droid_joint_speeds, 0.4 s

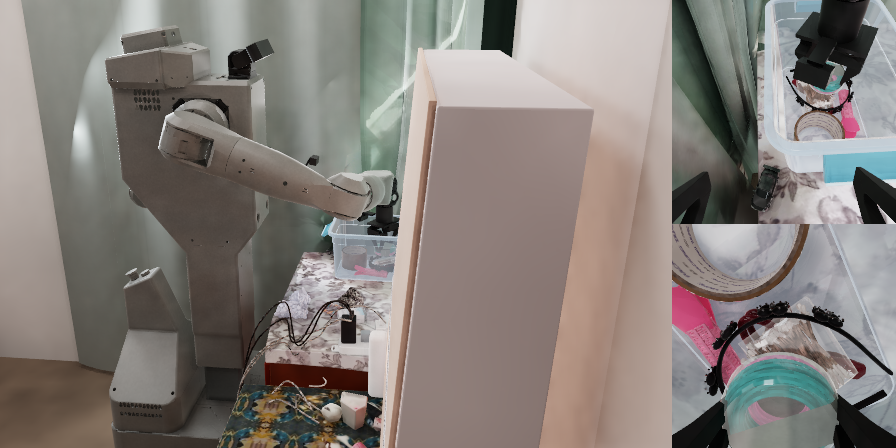R joints -71 -7 97 81 14 -20 78, 493 193 89, 0 -1 -100, 53 85 0, 57. L joints -53 1 21 -155 7 44 18, 278 289 226, 84 -6 -53, -8 -100 -1, 89. Camera 560 -1747 873, -11 93 -34, 99 12 0

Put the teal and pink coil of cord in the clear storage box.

[0.18, -0.01, -0.11, -0.09, 0.21, 0.09, 0.04, 0.74, 0.00, 0.00, 0.00, 0.00, 0.00, 0.00, 0.00, 0.01]
